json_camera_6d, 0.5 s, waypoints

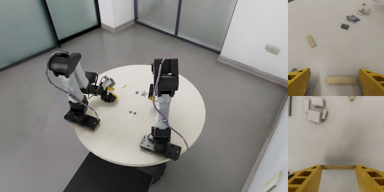R 79 20 1149, -3 70 72, 99 14 -10, 50. L -187 -20 1235, 78 12 62, 40 67 -63, 75. Camera 877, 0 -71 -70
{"right": {"position": [0.079, 0.020, 1.149], "rotation": [0.166, -0.703, 0.691, 0.986, 0.138, -0.097], "gripper": 0.050}, "left": {"position": [-0.187, -0.020, 1.235], "rotation": [0.487, -0.737, -0.469, 0.400, 0.665, -0.630], "gripper": 0.075}}

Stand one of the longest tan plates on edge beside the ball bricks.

{"right": {"position": [-0.008, 0.027, 1.127], "rotation": [0.326, -0.934, 0.146, 0.945, 0.318, -0.074], "gripper": 0.045}, "left": {"position": [-0.187, -0.019, 1.235], "rotation": [0.487, -0.738, -0.468, 0.400, 0.665, -0.631], "gripper": 0.076}}
